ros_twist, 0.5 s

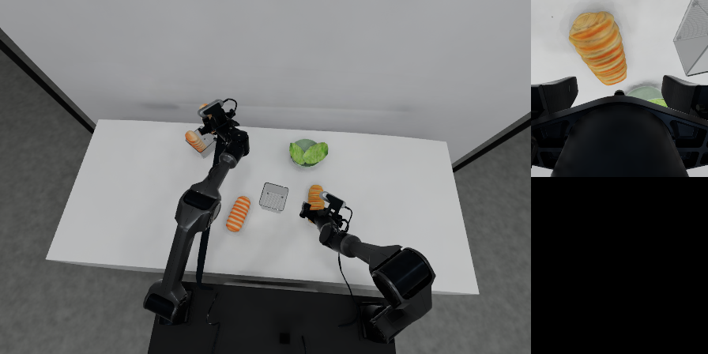R 337 -136 104, 62 8 -78, 19 95 24, 95. L 636 291 227, 70 65 -30, -68 73 2, 33. Camera 51 44 1047, 39 2 -92, 7 -100 1

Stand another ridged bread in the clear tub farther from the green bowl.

right_twist: {linear: {x: 0.004, y: -0.004, z: -0.034}, angular: {x: -0.27, y: -0.12, z: 0.15}}
right_gripper: {position: 0.096}
left_twist: {linear: {x: 0.010, y: 0.028, z: -0.031}, angular: {x: 0.13, y: 0.03, z: 0.11}}
left_gripper: {position: 0.023}
